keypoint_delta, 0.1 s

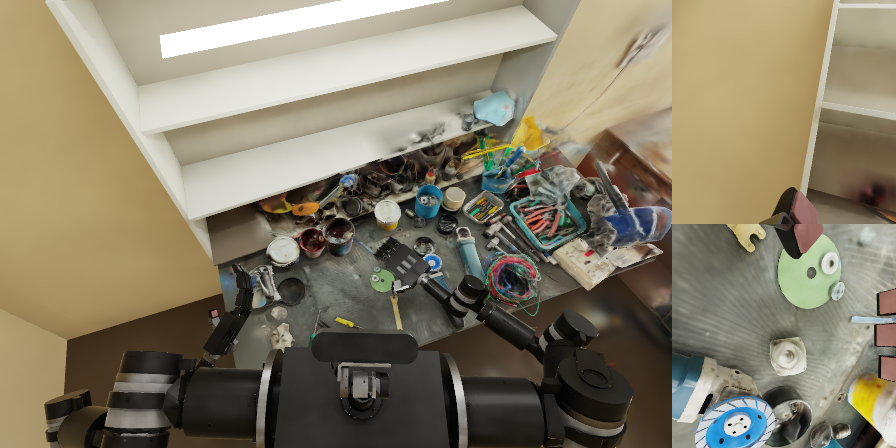R 197 1364 649, -77 64 -2, 13 18 98, 92, tips -32 88 164, 11 186 207, 6 211 183, 8 231 153. L -448 1236 487, 0 60 80, -4 80 -60, 122, tips -34 -91 164, 70 -223 214, 64 -250 188, 61 -267 155. Camera 1467, -2 84 55, 100 2 0

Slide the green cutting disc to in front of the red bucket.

R476510522508499485494503486t500500500i501500500m501500500r501500500 Lm499500500r500500500
